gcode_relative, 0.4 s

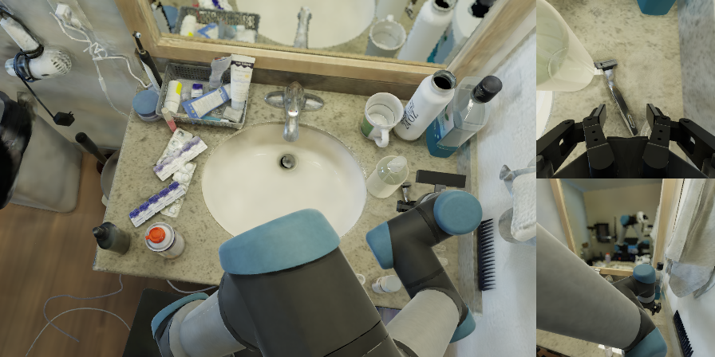R 450 -389 61, 26 -11 -96, -6 -99 10, 53. Camera 186 -56 1014, 30 3 -95, 11 -99 0

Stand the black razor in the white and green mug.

G91 G1 X16.9 Y5.8 Z-7.3 A-0.2 B-3.5 C10.8 S31.2
